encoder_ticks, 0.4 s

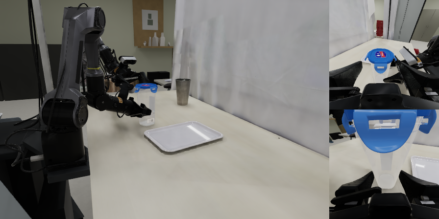R joints 61 116 -23 36 -67 -3, 271 -43 68, 83 41 -38, 44 -90 0, 65. L joints -21 99 -30 57 -60 -23, 270 20 173, 34 -90 -27, -93 -36 0, 99. Camera 48 -833 323, 36 88 -29, 93 -38 0
2737,3366,1791,2463,1286,2017,65,1810,3177,1708,2694,1367,1791,99

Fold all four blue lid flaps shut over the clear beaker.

2737,3366,1792,2462,1285,2017,55,1806,3179,1704,2684,1371,1799,99
